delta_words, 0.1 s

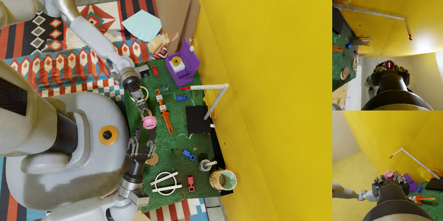R -60 617 174, 28 -35 90, 76 65 2, 51. L -60 617 195, 41 -25 -88, -11 -97 23, 37. Camera 848, 0 94 35, 100 0 0

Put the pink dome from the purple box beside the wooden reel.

R right 0 tipaway 0 close 13 L right 0 tipaway 0 open 4
